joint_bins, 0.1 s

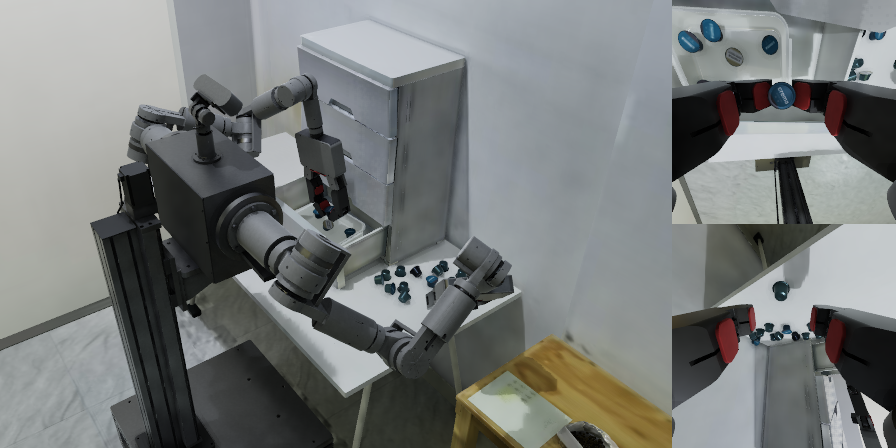R joints 139 -66 81 80 61 -97 -42, 545 -339 91, 33 57 -75, -86 51 1, 106. L joints -155 -96 144 -87 -55 114 -79, 456 129 167, 9 -14 -99, 2 -99 15, 3. Camera -550 -1267 1316, 49 67 -56, 81 -59 0

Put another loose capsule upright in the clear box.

126 127 128 129 127 129 128 255 132 130 134 129 132 128 128 0
